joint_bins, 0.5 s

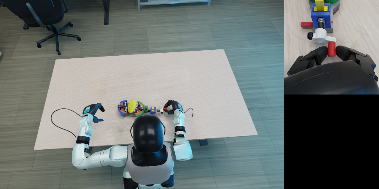R joints -28 -10 -12 23 -43 10 15, 337 -138 38, 11 72 -69, 99 -16 -1, 14, tips -10 72 124, -9 93 122, -47 42 56. L joints 3 77 16 -12 -8 16 -22, 261 272 174, -3 -49 -87, 100 -7 0, 47, tips 13 52 127, 14 108 132, 46 40 54. Camera -112 27 1105, 47 -1 -88, -5 -100 -2

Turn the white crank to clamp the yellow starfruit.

131 129 128 133 128 122 122 0 128 128 128 128 128 128 128 128 128 128 128 128 128 128 128 128 144 128 128 128 128 128 128 128 128 128
